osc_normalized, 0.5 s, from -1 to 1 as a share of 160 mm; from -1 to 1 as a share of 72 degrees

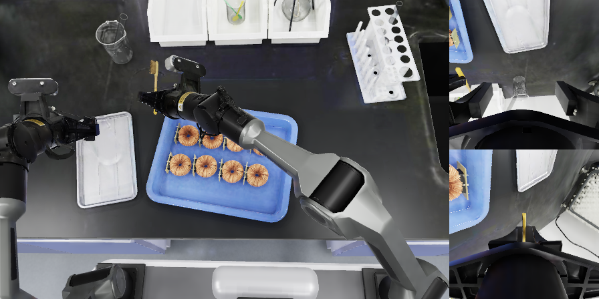R 402 212 143, 45 67 -59, -15 71 68, 4. L 300 365 236, 56 10 -82, -4 100 9, 85. Camera 2 4 856, 36 7 -93, 2 -100 -7

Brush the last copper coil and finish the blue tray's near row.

[-0.255, 0.214, -0.143, -0.013, 0.106, 0.028, 1.00, -0.139, 0.199, 0.058, -0.010, -0.046, 0.134, -1.00]
